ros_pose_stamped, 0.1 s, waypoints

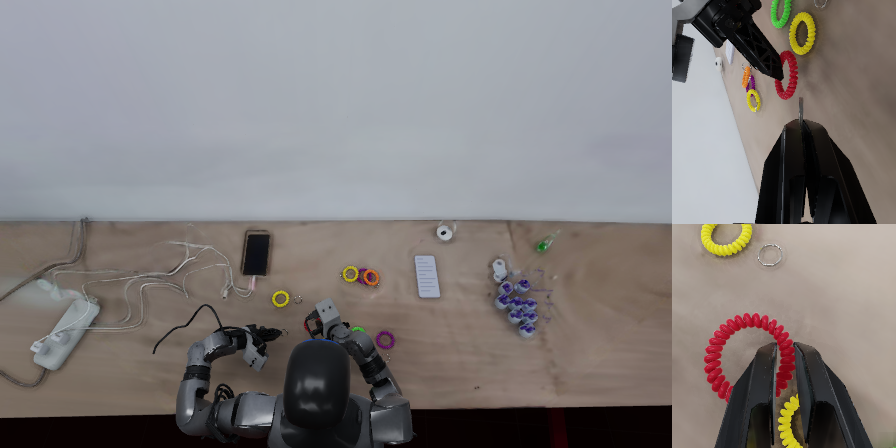R 281 34 50, 52 47 -71, 56 -82 -12, 10. L 224 144 95, 36 -78 -51, -38 37 -84, 1. Camera -92 -14 1211, 52 2 -85, 6 -100 2
right_pose: {position: {x: 0.2811, y: 0.0344, z: 0.0500}, orientation: {x: -0.891, y: -0.251, z: -0.340, w: 0.165}}
right_gripper: {position: 0.0102}
left_pose: {position: {x: 0.2236, y: 0.1437, z: 0.0947}, orientation: {x: -0.265, y: 0.827, z: -0.492, w: 0.057}}
left_gripper: {position: 0.0012}

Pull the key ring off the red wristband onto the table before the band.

right_pose: {position: {x: 0.2697, y: 0.0550, z: 0.0240}, orientation: {x: -0.884, y: -0.298, z: -0.333, w: 0.136}}
right_gripper: {position: 0.0000}
left_pose: {position: {x: 0.1982, y: 0.1636, z: 0.0737}, orientation: {x: -0.272, y: 0.846, z: -0.455, w: 0.060}}
left_gripper: {position: 0.0000}
